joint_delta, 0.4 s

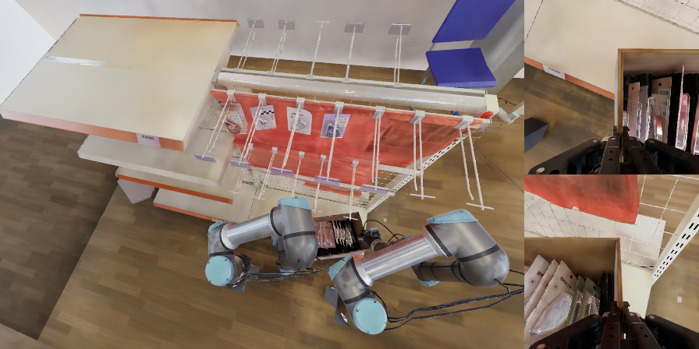R joints 38 -31 121 -10 59 -70, 405 -374 313, 51 20 -84, 36 -93 -1, 6. L joints 21 -35 134 -190 -88 89, 273 -4 314, 3 1 -100, 38 -93 0, 6. Camera 71 1 1763, 36 21 -91, 25 -96 -12

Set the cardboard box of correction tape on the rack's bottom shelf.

R509508488473512556495 L544512455530500582494
